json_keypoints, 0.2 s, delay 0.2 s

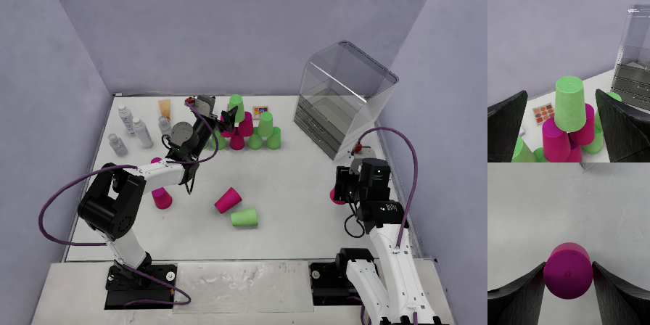R 228 -309 161, 76 -2 -65, -2 -100 0, 49. L 456 57 281, 85 -46 26, -48 -88 0, 78. Camera -168 1 946, 53 -1 -85, -1 -100 0
{"right": {"points": [137.7, -306.7, 239.2, 229.1, -274.2, 160.7, 227.8, -343.2, 160.9]}, "left": {"points": [354.2, 112.0, 250.6, 432.9, 13.8, 281.3, 479.5, 99.8, 281.5]}}

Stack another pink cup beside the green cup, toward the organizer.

{"right": {"points": [165.8, -289.4, 291.0, 256.4, -268.1, 214.1, 258.7, -294.5, 214.1]}, "left": {"points": [337.5, 153.6, 252.3, 426.7, 60.6, 266.0, 466.3, 149.8, 265.8]}}
